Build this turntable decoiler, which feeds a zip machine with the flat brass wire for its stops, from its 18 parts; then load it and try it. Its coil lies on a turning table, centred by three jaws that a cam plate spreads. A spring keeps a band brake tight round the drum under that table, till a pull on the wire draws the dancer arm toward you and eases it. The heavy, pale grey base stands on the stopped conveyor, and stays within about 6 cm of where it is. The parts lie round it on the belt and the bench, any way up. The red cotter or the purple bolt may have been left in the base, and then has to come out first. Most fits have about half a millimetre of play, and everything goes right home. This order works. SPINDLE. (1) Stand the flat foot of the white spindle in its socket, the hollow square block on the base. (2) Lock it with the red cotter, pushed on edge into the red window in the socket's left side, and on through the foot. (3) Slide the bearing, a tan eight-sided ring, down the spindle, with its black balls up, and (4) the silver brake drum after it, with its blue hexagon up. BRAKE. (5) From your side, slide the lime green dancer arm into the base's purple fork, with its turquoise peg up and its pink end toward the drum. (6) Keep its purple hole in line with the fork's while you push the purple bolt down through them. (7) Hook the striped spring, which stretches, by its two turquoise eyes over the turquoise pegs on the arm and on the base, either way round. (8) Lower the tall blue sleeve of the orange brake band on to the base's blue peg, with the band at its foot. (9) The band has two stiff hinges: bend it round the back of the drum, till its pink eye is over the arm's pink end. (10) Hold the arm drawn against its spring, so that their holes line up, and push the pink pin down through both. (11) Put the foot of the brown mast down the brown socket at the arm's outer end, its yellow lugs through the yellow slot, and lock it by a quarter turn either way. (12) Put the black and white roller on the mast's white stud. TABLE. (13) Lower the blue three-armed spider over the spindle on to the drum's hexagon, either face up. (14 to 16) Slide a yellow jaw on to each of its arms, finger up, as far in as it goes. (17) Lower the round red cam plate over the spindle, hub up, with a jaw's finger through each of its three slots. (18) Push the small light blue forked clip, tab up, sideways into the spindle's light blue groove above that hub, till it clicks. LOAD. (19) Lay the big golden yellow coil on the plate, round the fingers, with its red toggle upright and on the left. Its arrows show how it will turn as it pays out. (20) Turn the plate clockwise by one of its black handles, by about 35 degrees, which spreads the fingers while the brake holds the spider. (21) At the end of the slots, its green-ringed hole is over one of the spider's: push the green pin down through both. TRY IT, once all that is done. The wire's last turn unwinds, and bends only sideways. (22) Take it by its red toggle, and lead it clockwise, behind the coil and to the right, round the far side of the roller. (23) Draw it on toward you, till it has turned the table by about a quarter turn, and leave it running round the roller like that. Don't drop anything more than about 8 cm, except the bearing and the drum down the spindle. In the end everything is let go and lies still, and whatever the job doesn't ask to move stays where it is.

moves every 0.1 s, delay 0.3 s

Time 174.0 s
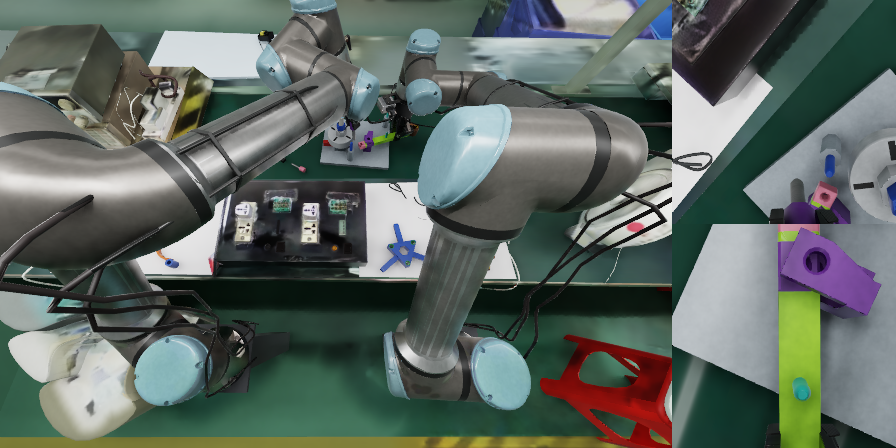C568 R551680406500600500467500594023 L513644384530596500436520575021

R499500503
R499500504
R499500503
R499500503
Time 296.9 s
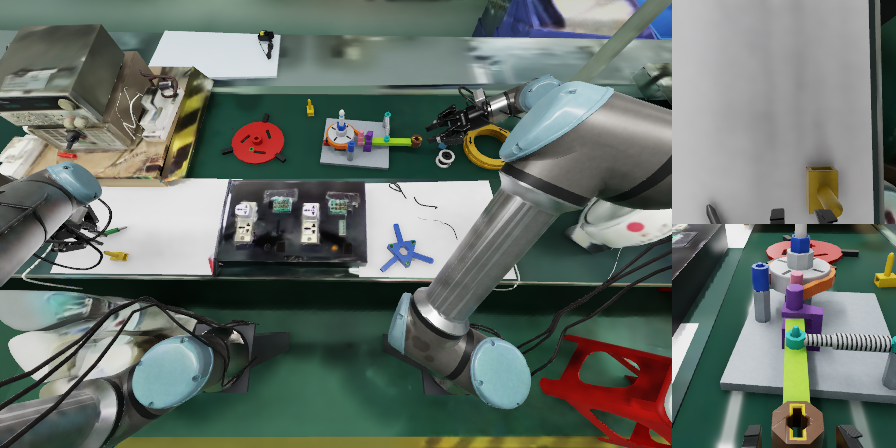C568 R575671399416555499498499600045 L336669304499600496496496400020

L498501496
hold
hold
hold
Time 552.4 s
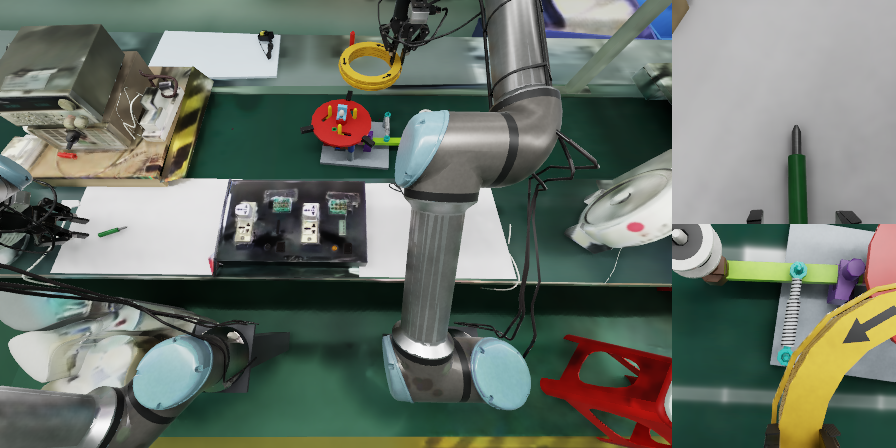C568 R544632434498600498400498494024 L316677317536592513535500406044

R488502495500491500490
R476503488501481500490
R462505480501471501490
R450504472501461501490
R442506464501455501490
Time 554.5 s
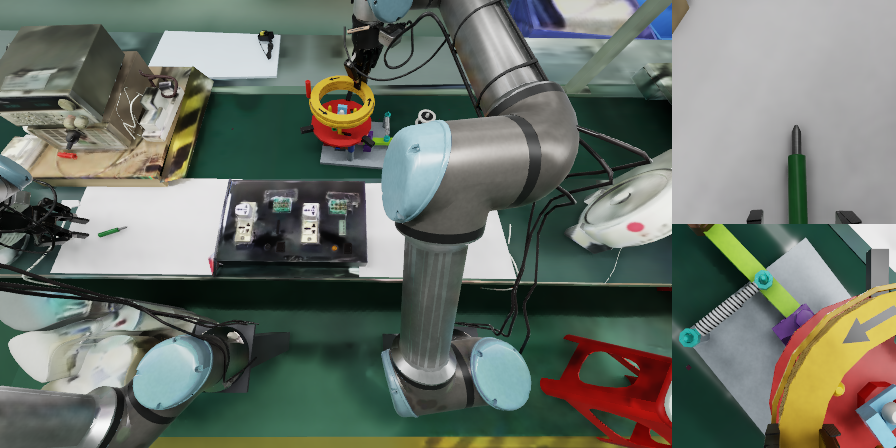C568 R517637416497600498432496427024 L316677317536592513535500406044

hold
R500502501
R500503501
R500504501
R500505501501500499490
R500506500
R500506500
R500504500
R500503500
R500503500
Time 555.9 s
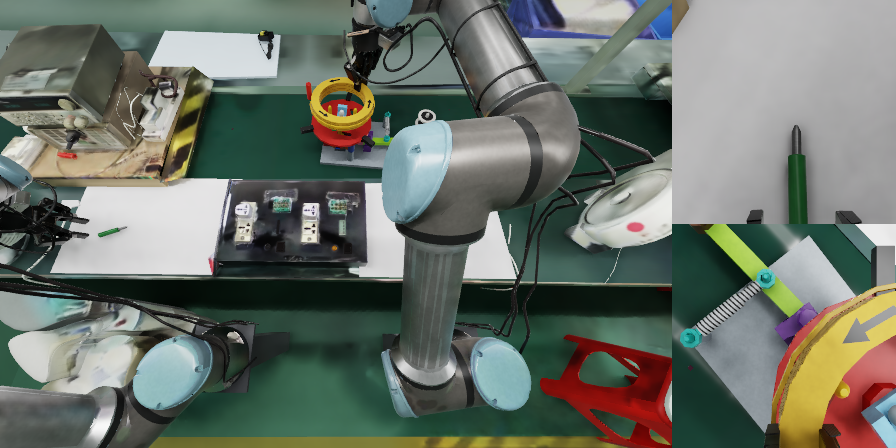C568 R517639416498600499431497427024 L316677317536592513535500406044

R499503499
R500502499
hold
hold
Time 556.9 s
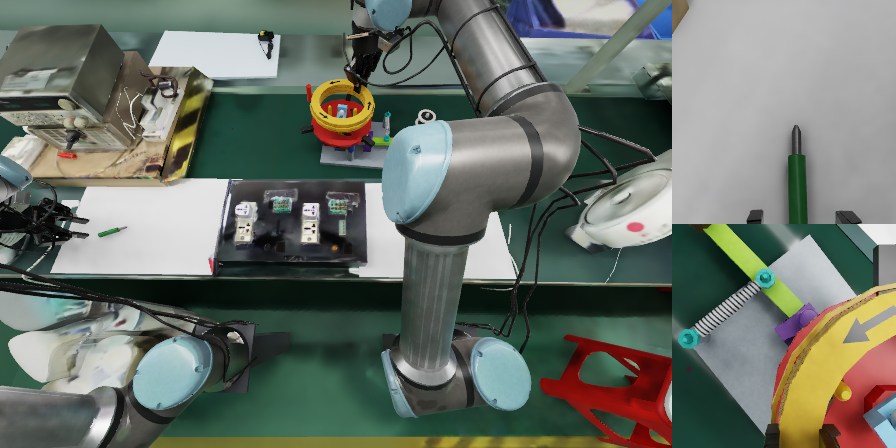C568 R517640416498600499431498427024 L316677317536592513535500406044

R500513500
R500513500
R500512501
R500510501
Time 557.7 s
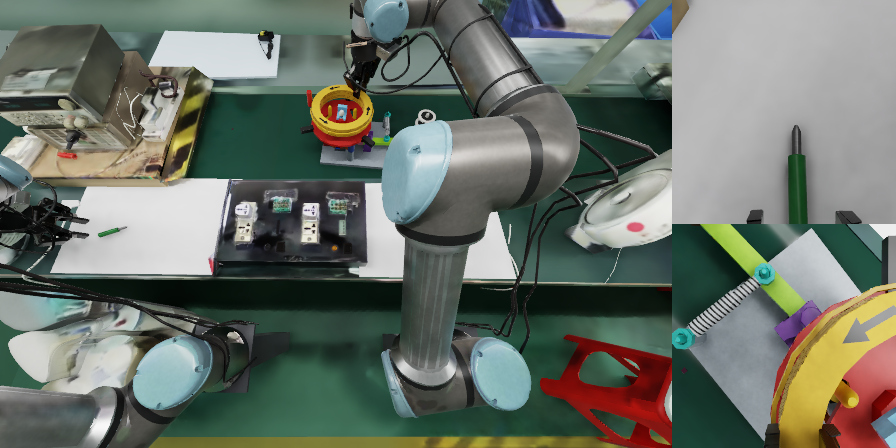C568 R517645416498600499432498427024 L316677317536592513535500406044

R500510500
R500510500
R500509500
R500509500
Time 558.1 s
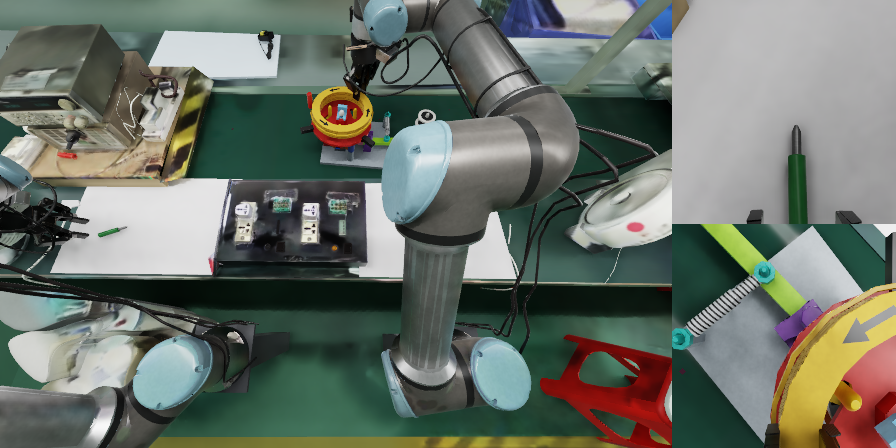C568 R517647416498600499432498427024 L316677317536592513535500406044

R500509500
R500508500
R500508500
R500508500
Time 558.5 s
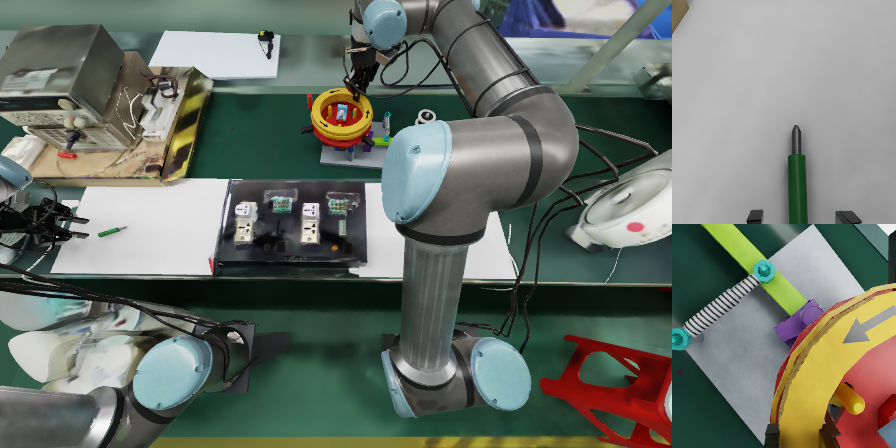C568 R517648416498600499432498427024 L316677317536592513535500406044

R500508500
R500507500
R500507500
R500507500
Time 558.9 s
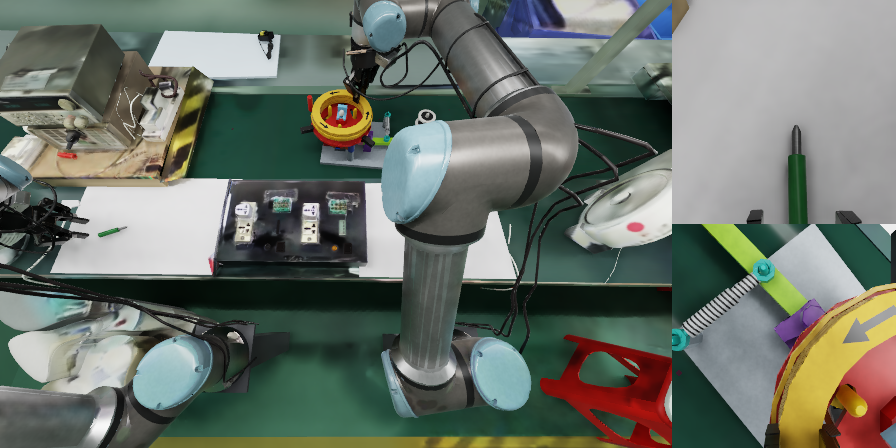C568 R517650416498600499432498427024 L316677317536592513535500406044

R500507500
R500507500
R500507501
R500507501
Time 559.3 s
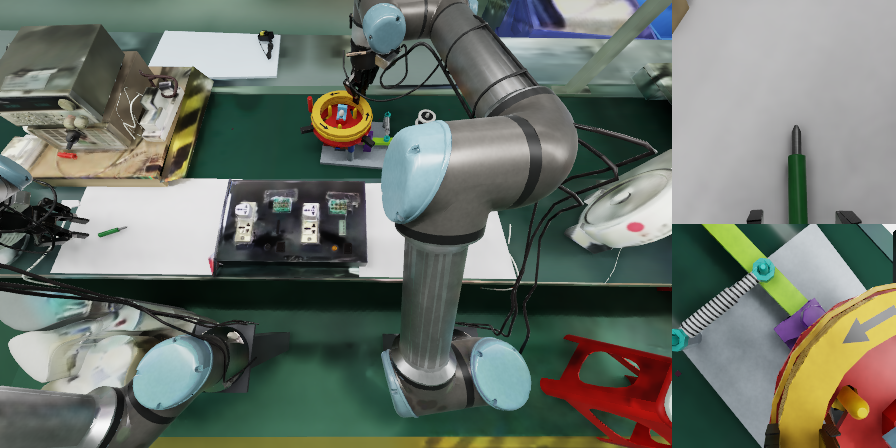C568 R517650416498600499432498427024 L316677317536592513535500406044

R500506501
R500505500
R500504500
R500504500
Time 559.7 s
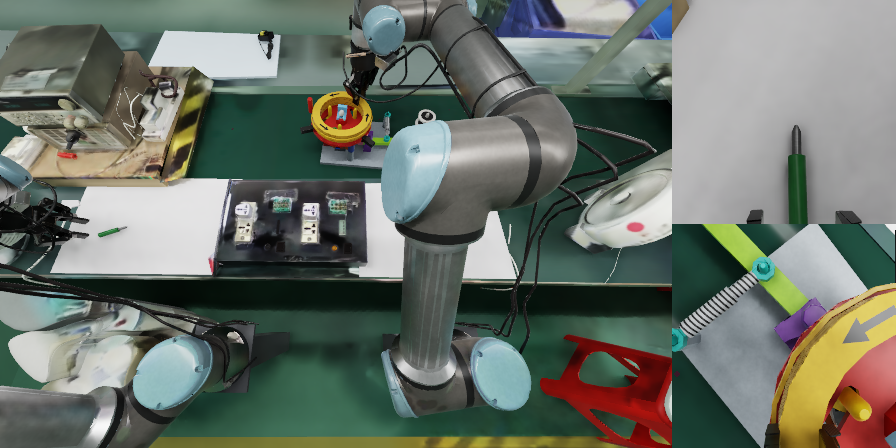C568 R517651416498600499432498427024 L316677317536592513535500406044

R500504500
R500503500
hold
hold
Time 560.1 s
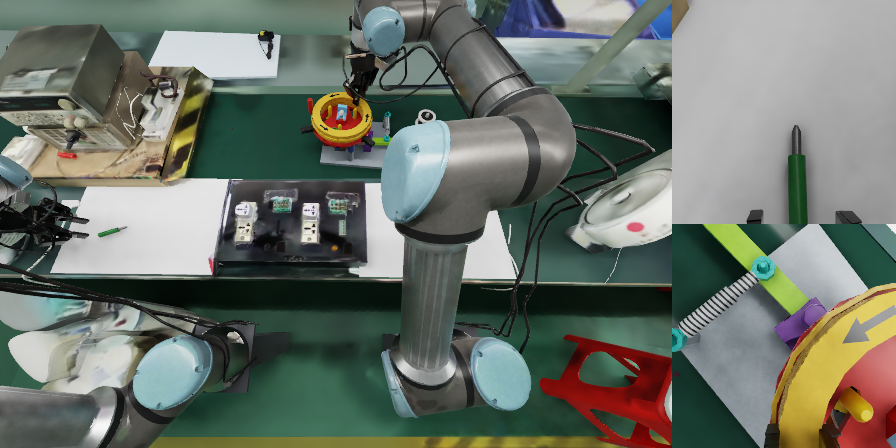C568 R517652416498600499432498427024 L316677317536592513535500406044

hold
hold
R500500500501500499514
R500500500501500499507
R500499500501500499507
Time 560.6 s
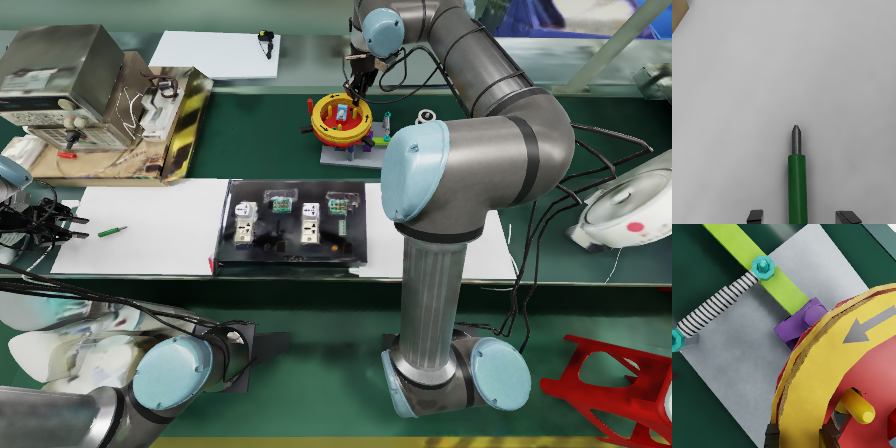C568 R517653416498600499432498427024 L316677317536592513535500406044

R500499499500500500507
R500499499500500500506
R500498500
R500498500
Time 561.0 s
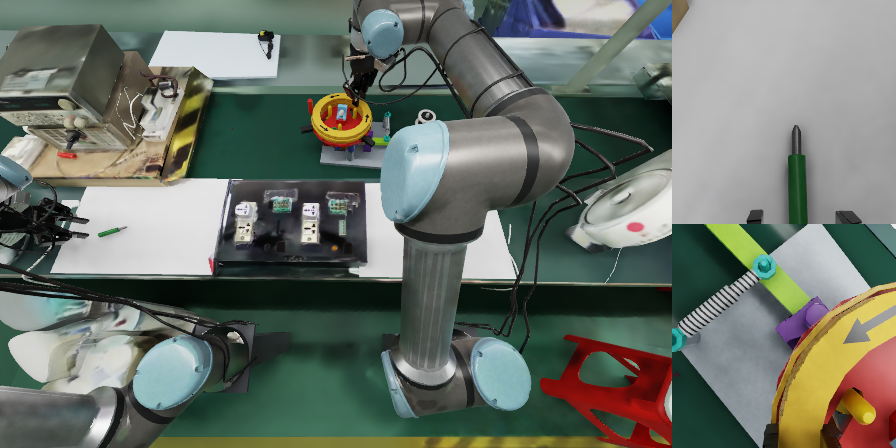C568 R517653416498600499432498427029 L316677317536592513535500406044

R500498500
R500498500
hold
hold
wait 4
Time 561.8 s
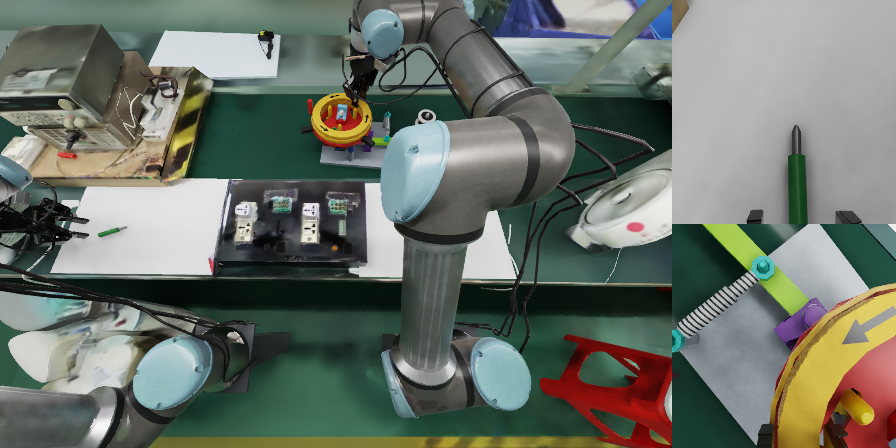C568 R517653416498600499432498427031 L316677317536592513535500406044

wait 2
R500494500
R500488500
R500483500
R500480500
R500478500
R500477499
R500476499
R500482499
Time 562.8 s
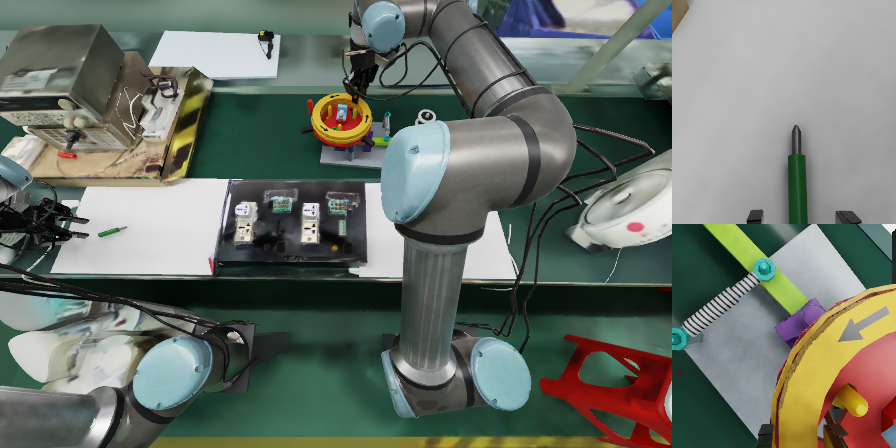C568 R517649416498600499432498427031 L316677317536592513535500406044

R500487500
R500493500
R500496500
hold
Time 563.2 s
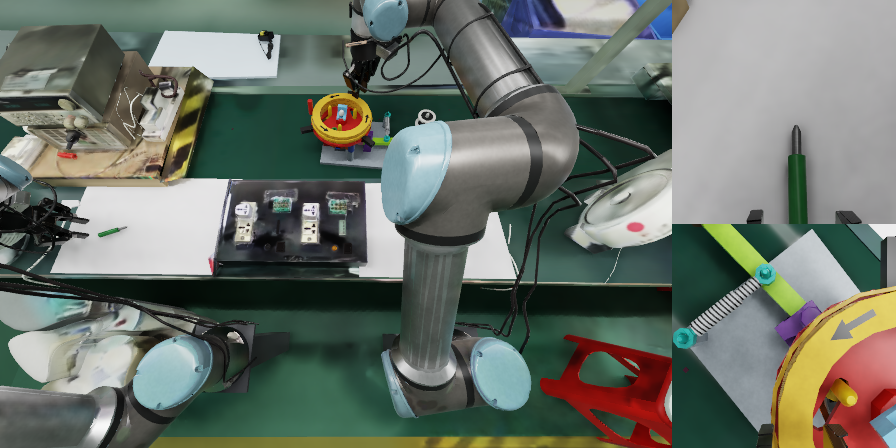C568 R517644416498600499432498427031 L316677317536592513535500406044

hold
hold
hold
hold
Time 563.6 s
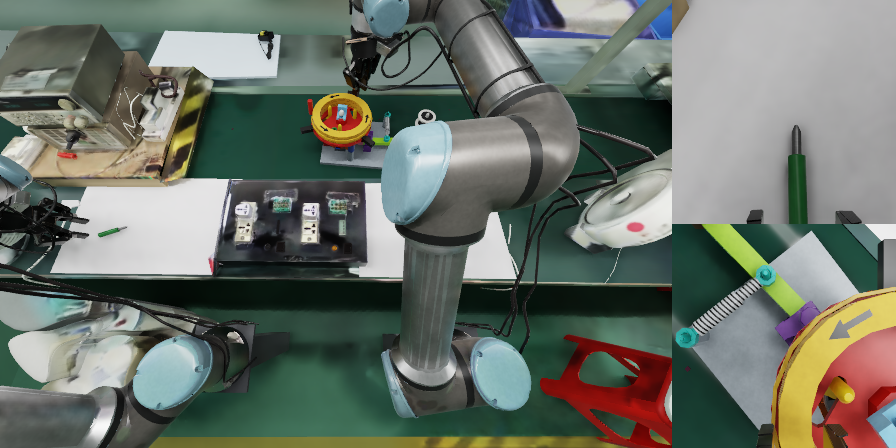C568 R517643416498600499432498427031 L316677317536592513535500406044

R496498497500497500500
R486494491500490500500
R472487480500480500500
R456480468500468500500
R443475456501458500500
R435470447501450500500
R432469442501447500500
R436470442501448499500
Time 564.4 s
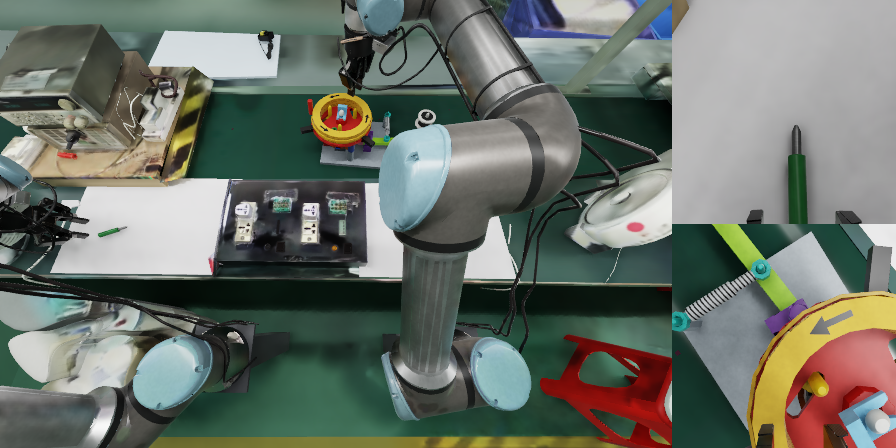C568 R511639412498600499443498418031 L316677317536592513535500406044

R444474447500454499500
R458480458500464499500
R472487471500476500500
R484493482500486500500
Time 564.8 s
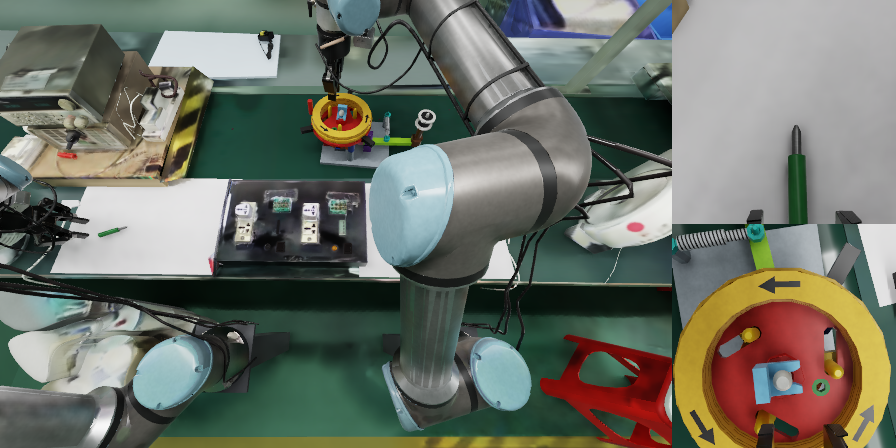C568 R496632399499600500482500402031 L316677317536592513535500406044

R491497490500493500500
R496499495500497500500
R497501497
R499501499
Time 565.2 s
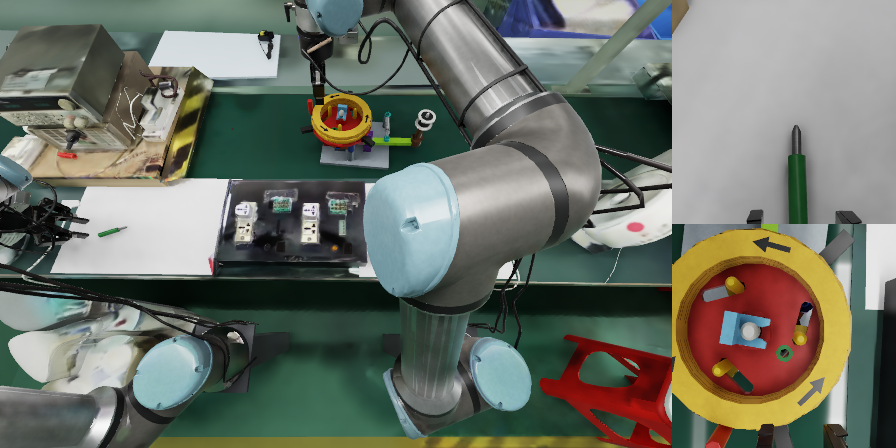C568 R488628391499600500505500400031 L316677317536592513535500406044

hold
hold
hold
hold
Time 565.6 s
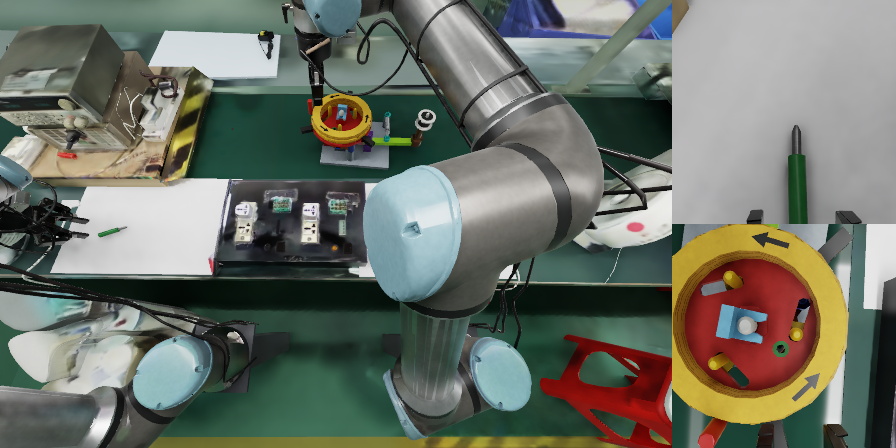C568 R487628390499600500507500400031 L316677317536592513535500406044

R486520504500493500500
R460558509500481500500
R448578510500474500500
R454570509500477500500
R467551505500484500500
R481530502500491500500
R491517501500496500500
R496509500
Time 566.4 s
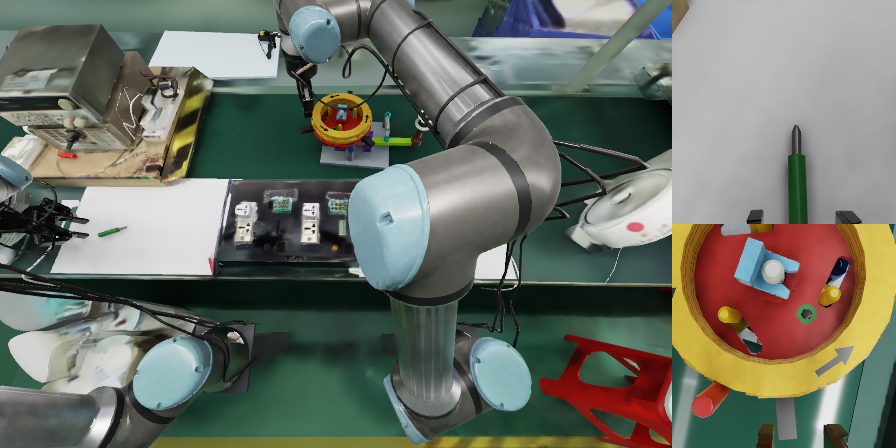C568 R477641392499600500524500403031 L316677317536592513535500406044

R498506500
R499503500
hold
hold
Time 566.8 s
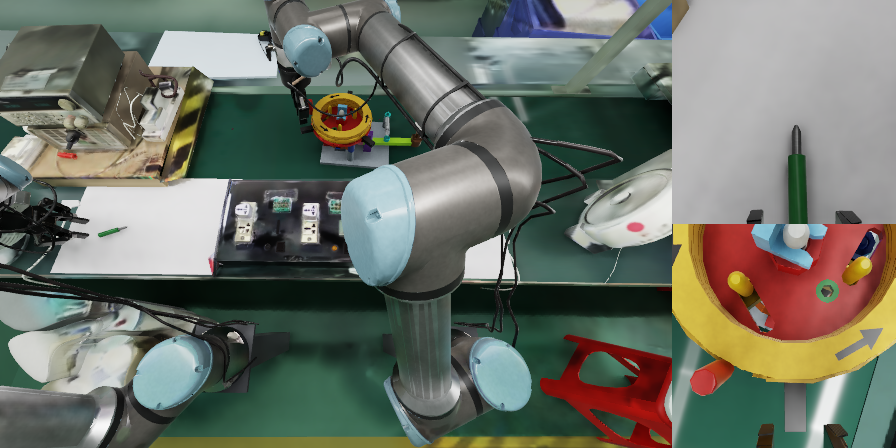C568 R474647392499600500529501404031 L316677317536592513535500406044

hold
hold
hold
hold
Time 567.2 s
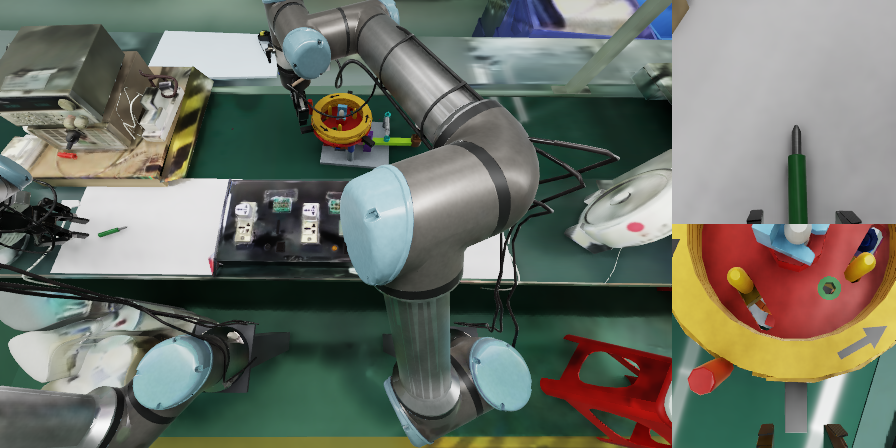C568 R474647392499600500529500404031 L316677317536592513535500406044

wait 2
R501505501500500500495
R501511500500499500495
R501513500500499500495
R501518500
R500522500
R500520500
R500522500
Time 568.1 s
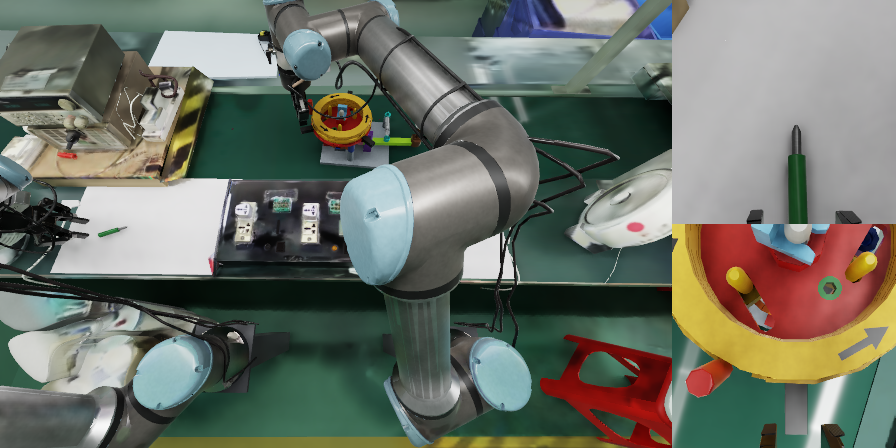C568 R474649392499600500530500404027 L316677317536592513535500406044

R500523500
R500520500
R499520503499502499500
R499520506499503499500
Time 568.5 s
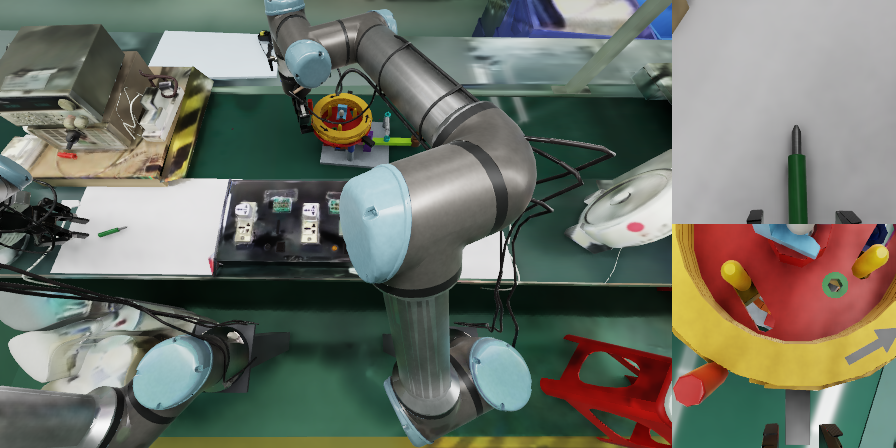C568 R474653393499600500530500405026 L316677317536592513535500406044

R498516511499508499500
R497511517500512500500
R497507516500512500500
R498505518500515500500
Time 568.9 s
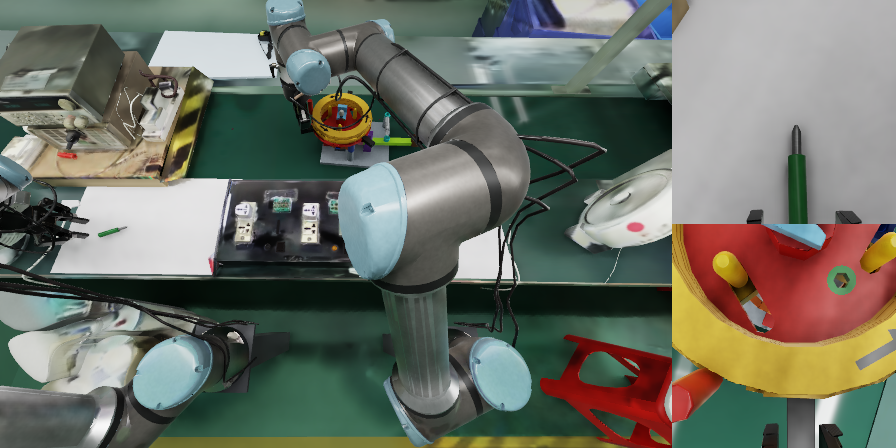C568 R474657393499600500529500404026 L316677317536592513535500406044

R498503519500516500500
R499502517500516500500
R499502517500516500500
R500502517500515500500
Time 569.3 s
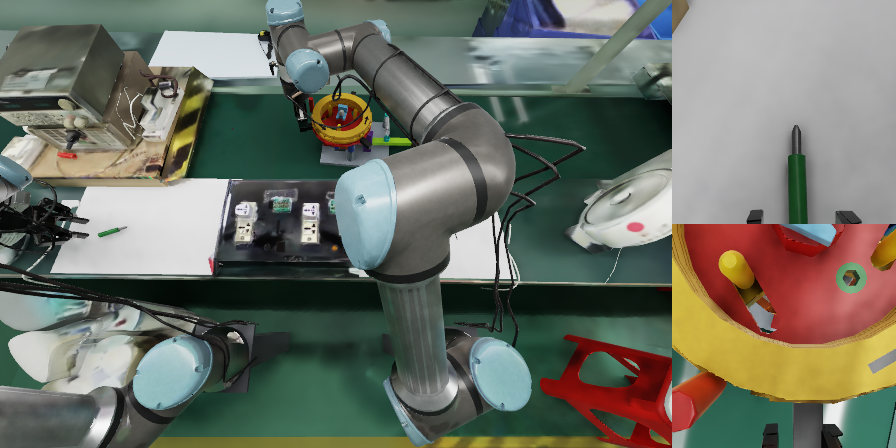C568 R473659397499600500519500402026 L316677317536592513535500406044

R501502516500515500500
R501502514500513500500
R501502513499512500500
R502502512499511500500
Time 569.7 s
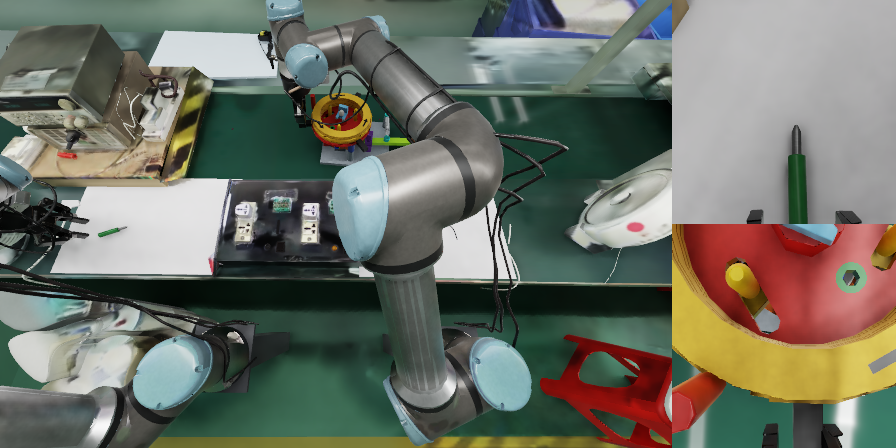C568 R472659401499600500506500400026 L316677317536592513535500406044

R502502512499510500500
R502502511500510500500
R502502510500509500500
R501502508500508500500
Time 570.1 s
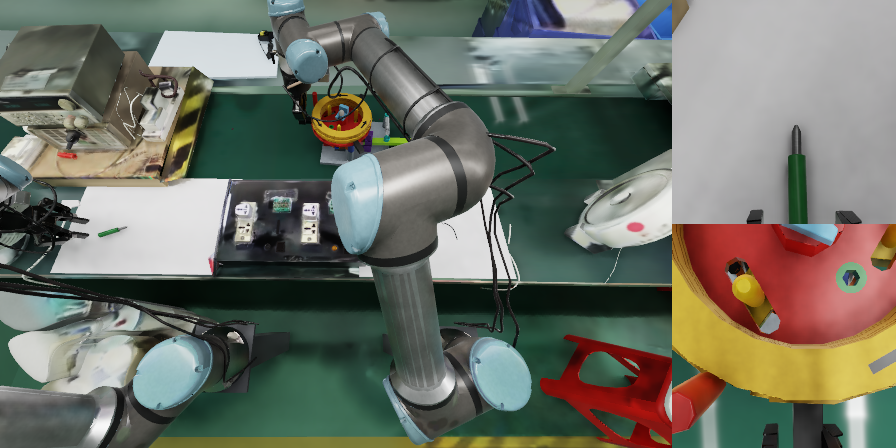C568 R473659404499600500495500400026 L316677317536592513535500406044

R502502507500507499500
R502502507500506499500
R502502507500506499500
R502502506500505500500
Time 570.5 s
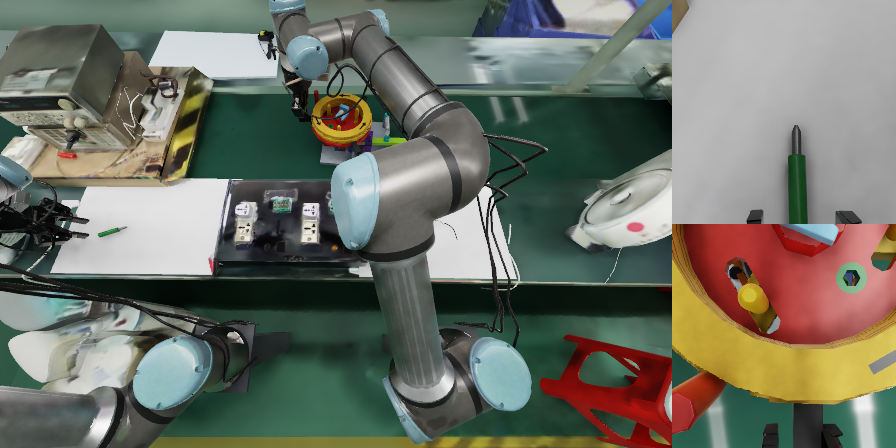C568 R473659407499600500487500401026 L316677317536592513535500406044

R502502506500505500500
R502502505500505500500
R502502505500504500500
R502502504499504500500
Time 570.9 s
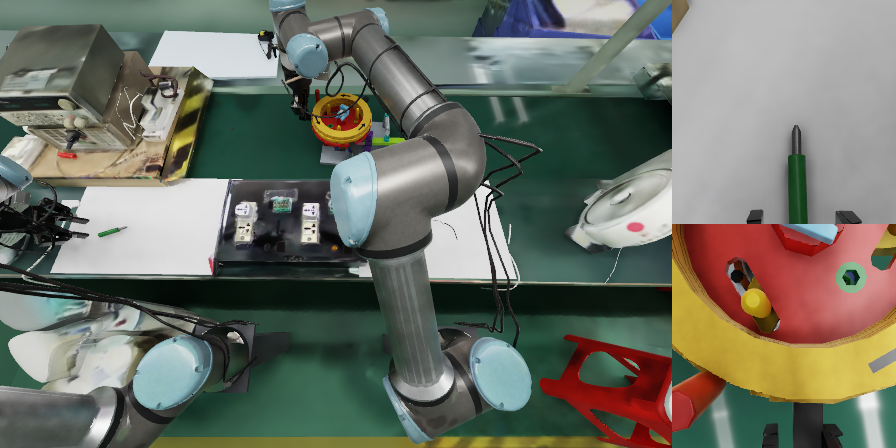C568 R473659408499600500482500402026 L316677317536592513535500406044

R501502504499504500500
R501502504499504500500
R501502504500504500500
R501502504500504500500
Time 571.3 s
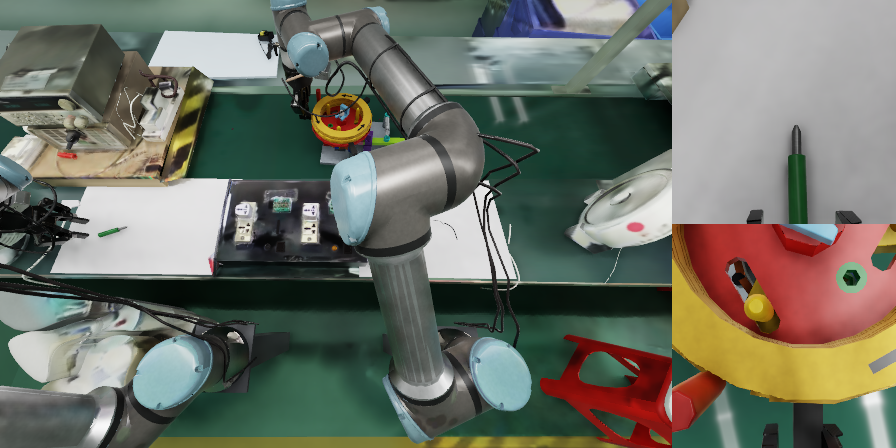C568 R473659409499600500479500402026 L316677317536592513535500406044

R502502504500504500500
R502502504500504500500
R502502504500503500500
R502502504
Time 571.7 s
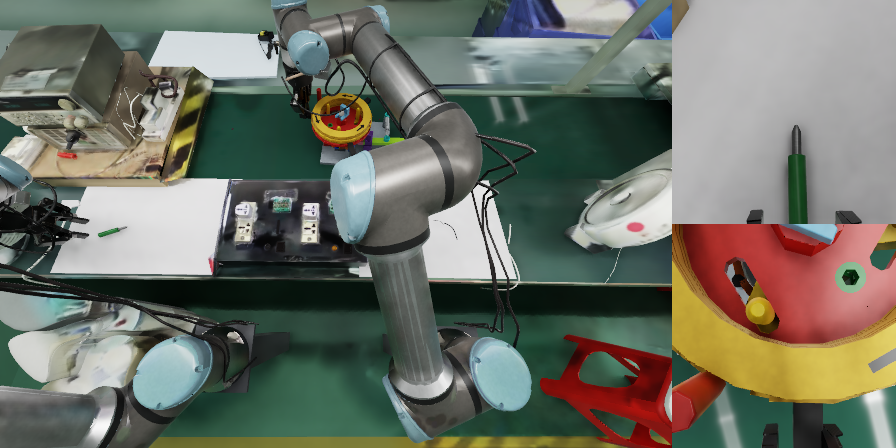C568 R474659410499600500476499403026 L316677317536592513535500406044

R501502503
R501502502
R501502501
R500502501
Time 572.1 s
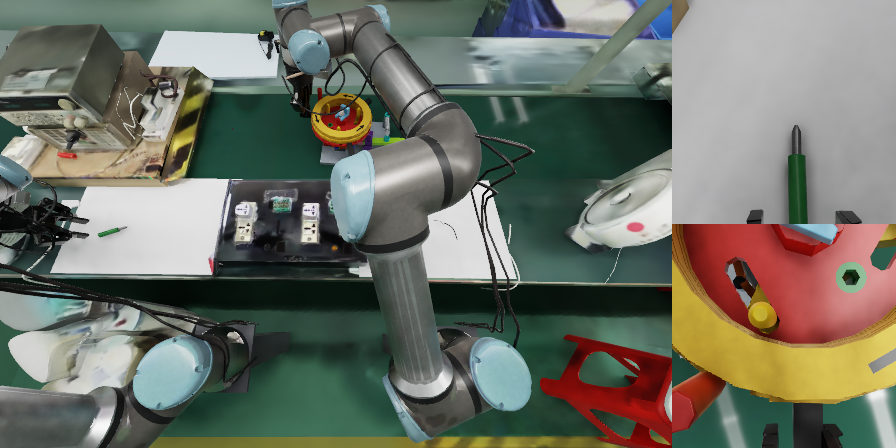C568 R474659411499600500473500404026 L316677317536592513535500406044

R500502500
hold
hold
hold
hold
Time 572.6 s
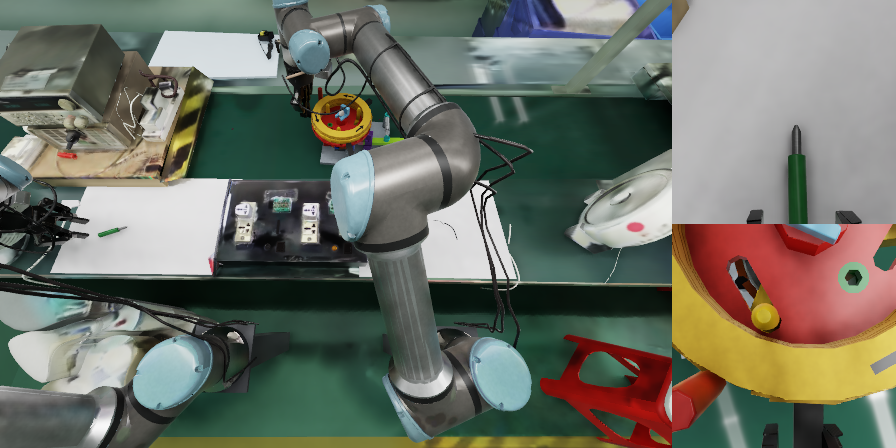C568 R474660412499600500473500404026 L316677317536592513535500406044

L501505500499500500481
L501510500499500500481
L501514500500500500481
L502516500
L502516500500500500489
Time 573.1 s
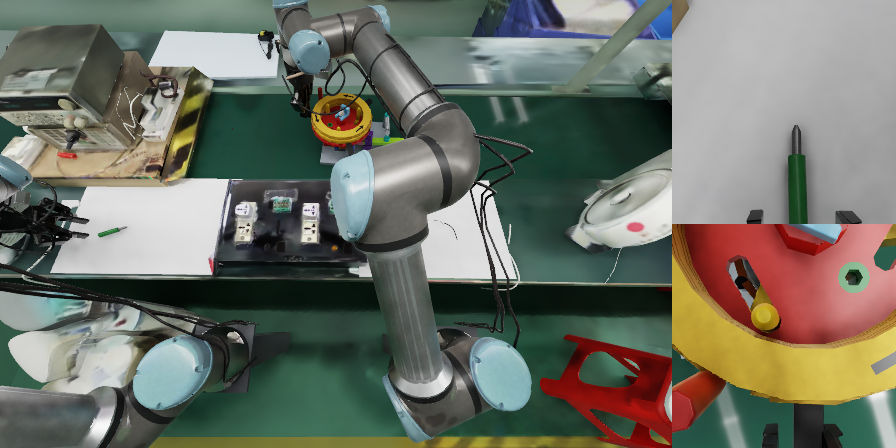C568 R474660412499600500473499404026 L316678317536592513535500406044

L502516500
L502515500
L502514500
L502512500
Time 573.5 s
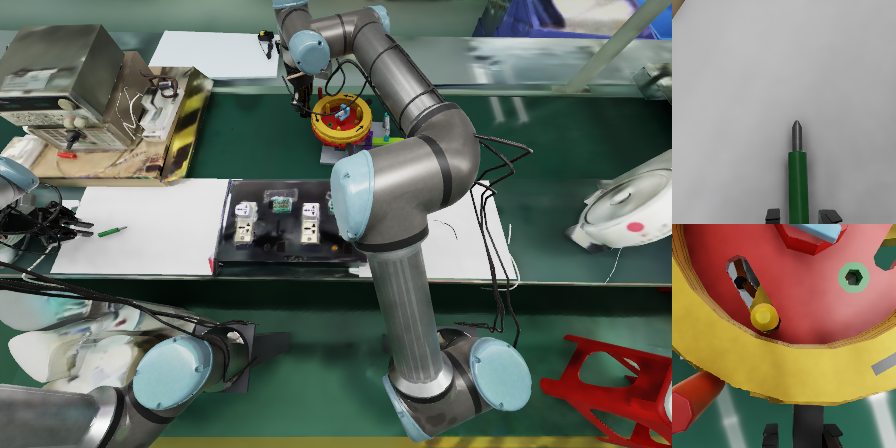C568 R474660412499600500473499404026 L316681317536593513535500406025

L502511500
L503510500
L503509501
L503508501
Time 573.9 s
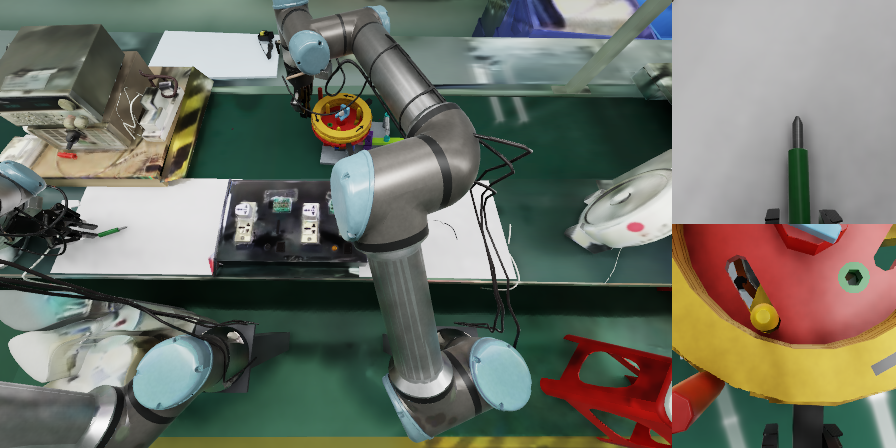C568 R474660412499600500473499404026 L316684317536593513535500406025

L503507501
L502507501
L502506500
L502506500
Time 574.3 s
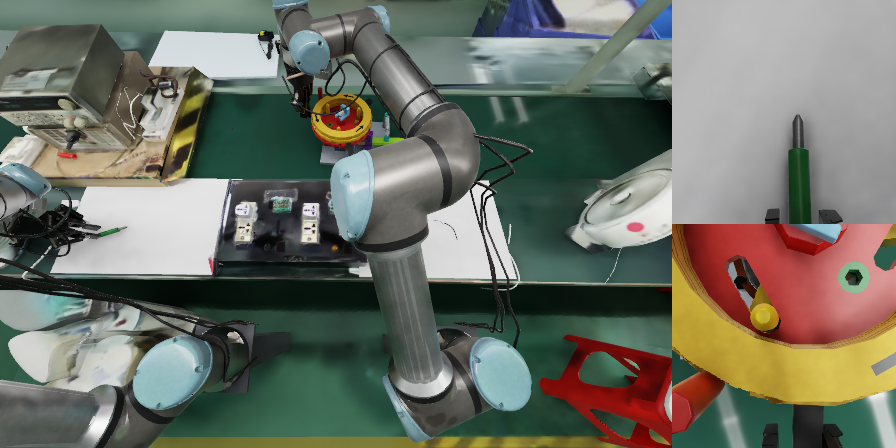C568 R474660412499600500473499404026 L317686317536593513535500406025

L502506500
L502505500
L502505501
L503505501
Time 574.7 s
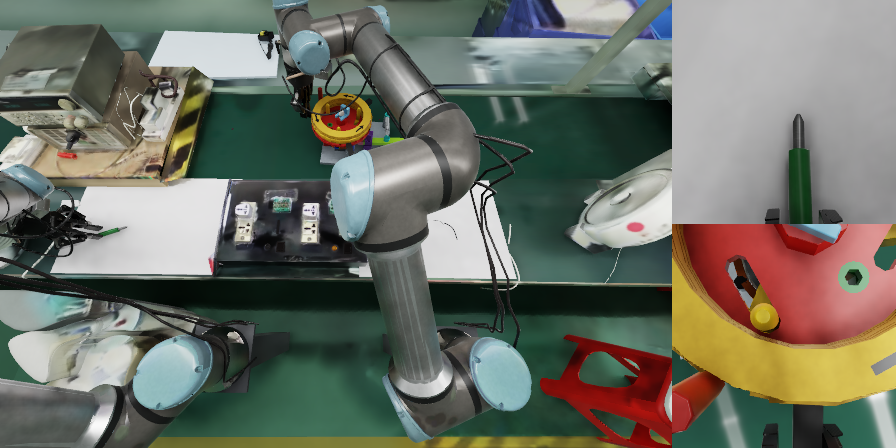C568 R474660412499600500473499404026 L317687317536593513535500406025

L503505501
L503505501
L502505500
L502505500
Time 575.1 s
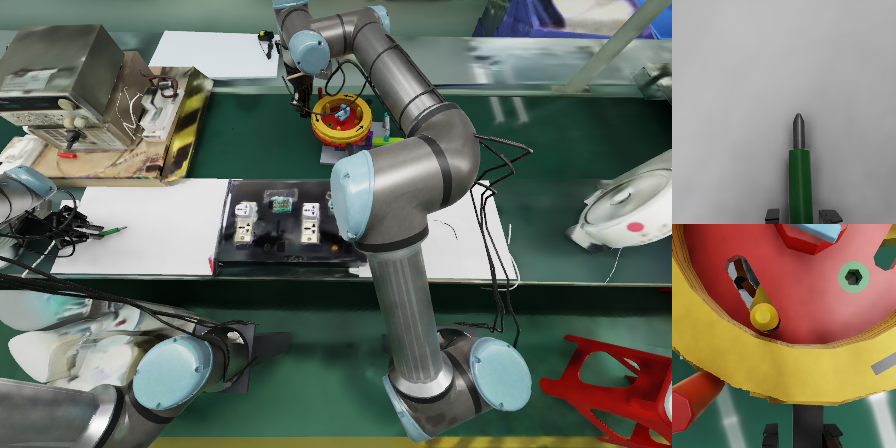C568 R474660412499600500473499404026 L317688317536593513535500406025

L502505500
L502504500500499500474
L501503500500499500474
L501502500500499500474
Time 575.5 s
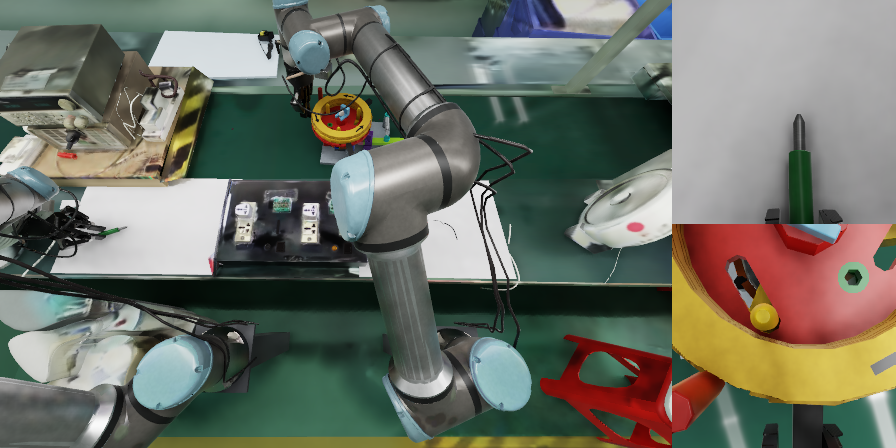C568 R474660412499600500473499404026 L318689317536593513535500406025

hold
L501501500500500500482
L501501500500500500486
L501501500500500500486
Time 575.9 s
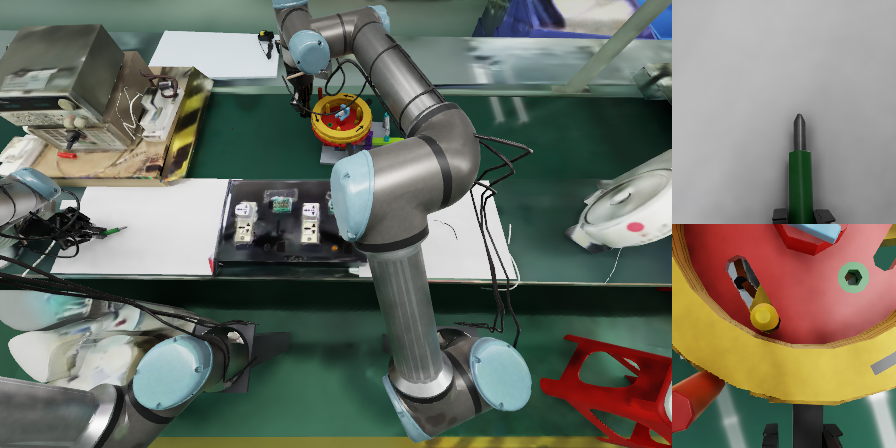C568 R474660412499600500473499404026 L318689317535593513535500406016

L501501500500500500486
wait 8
R500494500
R500488500
R500483500
R500479500
R500478500
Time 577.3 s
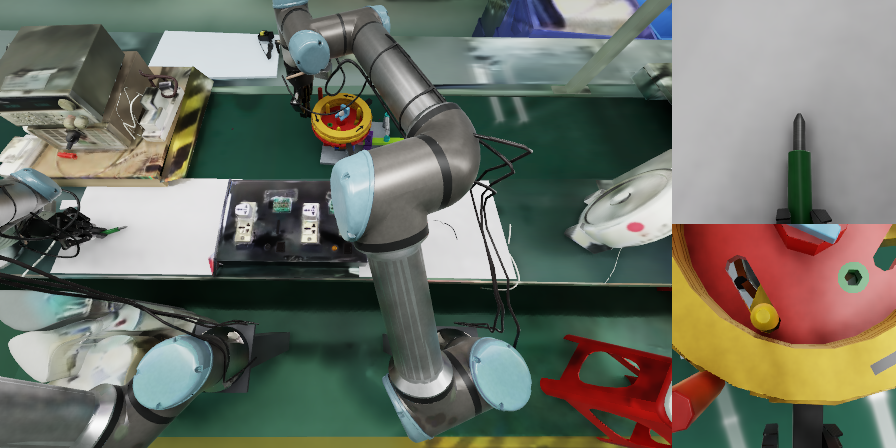C568 R474660412499600500473499404026 L318689317535593514536500407014

R500477500
R500476500
R500476500
R500477500
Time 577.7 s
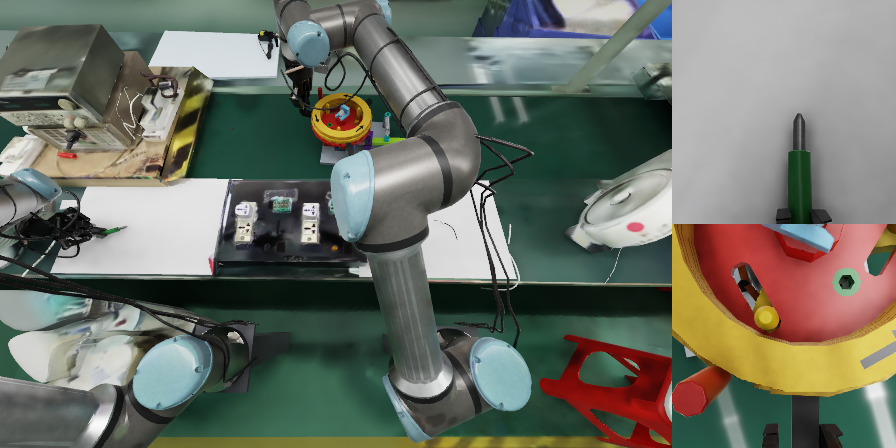C568 R474655412499600500473499404026 L318689317535593514536500407014

R500483500
R500489500
R500495500
hold
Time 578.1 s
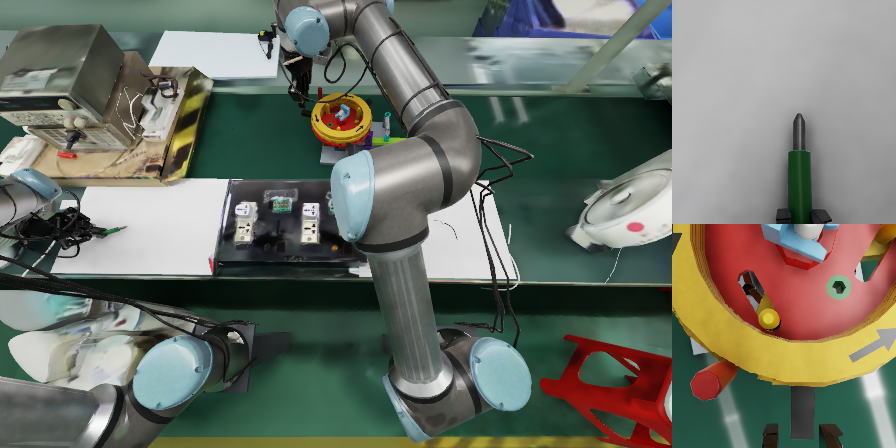C568 R474649412499600500473500404026 L318689317535593514536500407014

hold
hold
R500502500
R500502500
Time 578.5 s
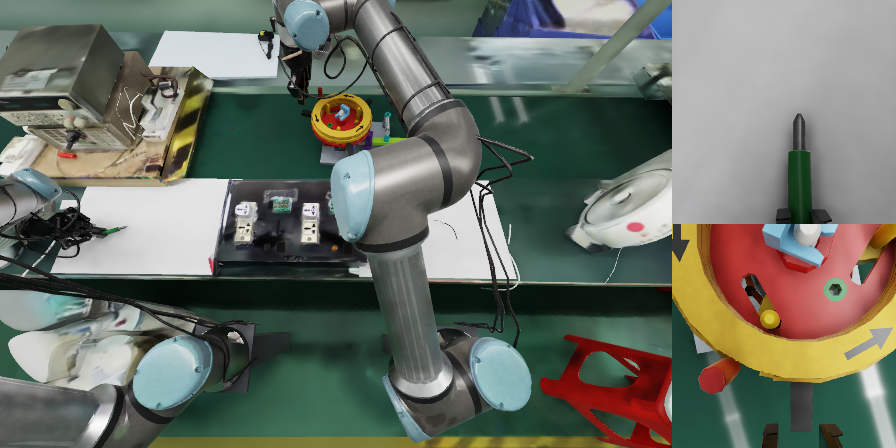C568 R474647412499600500473500404026 L318689317535593514536500407014

R500502500
R500502500
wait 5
R506490495500502501500
R519470482500506503500
R531451467500509506500
R535444463500510507500
R528456469500507505500
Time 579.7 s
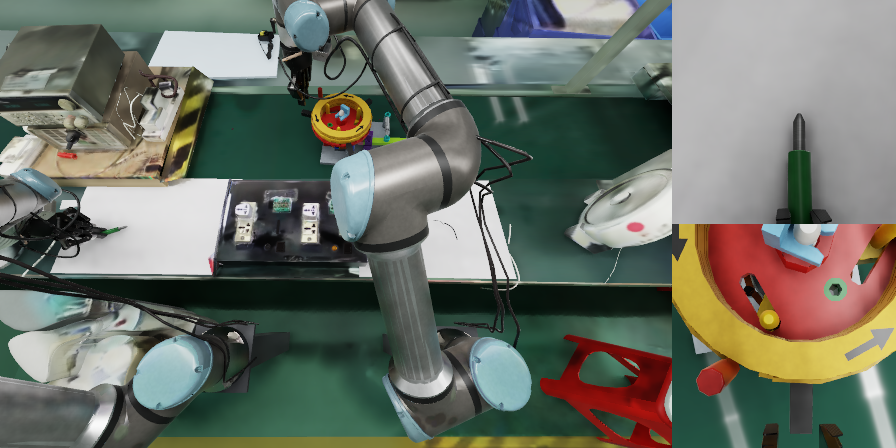C568 R474647411499600499472499404026 L318689317535593514536500407014

R519470479500505504500
R511482488500503502500
R505490494
R503493497
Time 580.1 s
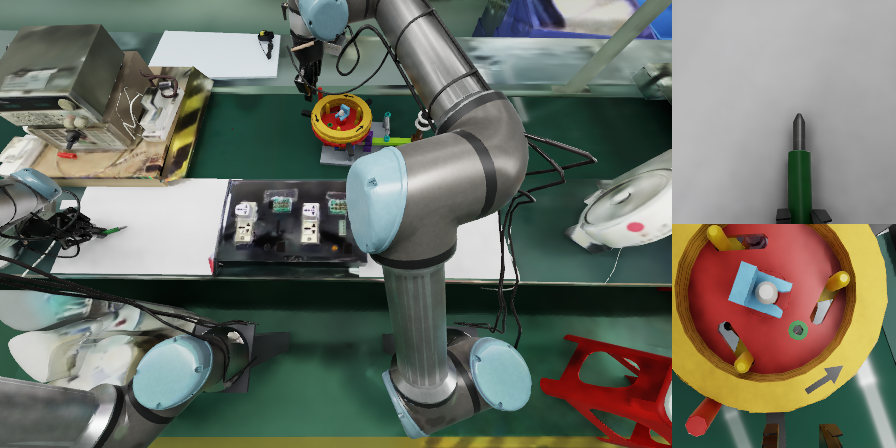C568 R481637404495600499466497406026 L318689317535593514536500407014

R501495499
R501496500
R501498500
hold
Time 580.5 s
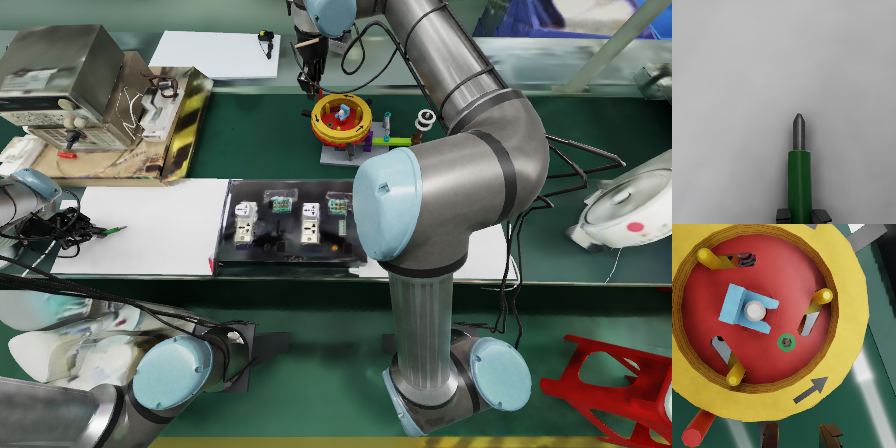C568 R483634402493600499464497407026 L318689318535593514536500407014

hold
hold
hold
hold
